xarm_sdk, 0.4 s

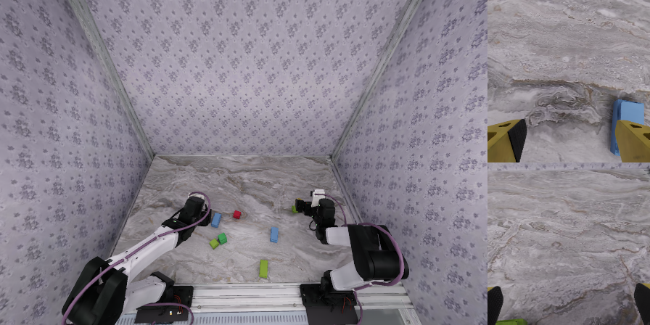R 377 -316 72, 90 -4 -44, -3 -100 2, 93. L 304 209 93, 69 -3 -72, -7 -100 -3, 64. Camera -119 37 875, 68 -3 -73, -2 -100 3
right.set_servo_cartesian([377.4, -315.6, 71.8, 177.9, -63.9, 0.0])
right.set_gripper_position(850)
left.set_servo_cartesian([304.4, 209.0, 92.6, -177.9, -43.8, -5.5])
left.set_gripper_position(585)

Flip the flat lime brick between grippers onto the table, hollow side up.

left.set_servo_cartesian([272.3, 178.3, 100.1, -177.4, -38.2, -3.1])
left.set_gripper_position(584)
